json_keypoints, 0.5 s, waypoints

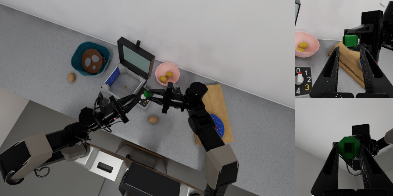R 356 91 323, -16 99 -5, -65 -15 -75, 30. L 314 140 334, 84 -55 -1, -46 -72 52, 31. Camera 204 38 907, 22 9 -97, 38 -92 0
{"right": {"points": [375.0, -27.2, 329.7, 371.9, 94.7, 341.9, 339.6, 87.4, 304.7]}, "left": {"points": [213.1, 205.3, 335.4, 301.8, 121.3, 347.0, 325.3, 158.0, 320.4]}}

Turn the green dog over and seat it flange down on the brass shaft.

{"right": {"points": [376.8, -17.2, 330.6, 369.4, 103.7, 342.1, 343.5, 98.4, 312.9]}, "left": {"points": [215.5, 203.3, 336.9, 303.9, 118.9, 348.5, 327.6, 155.9, 321.5]}}
